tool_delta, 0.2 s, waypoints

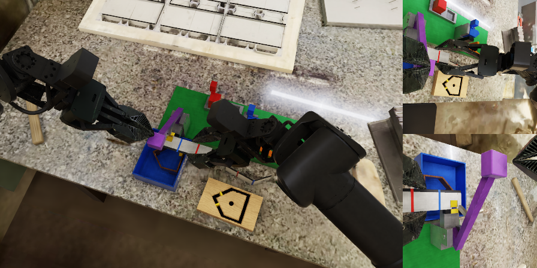R -19 695 291, -67 70 24, 33 -1 94, 36. L -109 574 273, 73 67 -11, -15 1 -99, 0. Camera 796, 0 90 43, 100 0 0

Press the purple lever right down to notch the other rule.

R498501501500500500464 L498500501500500500500
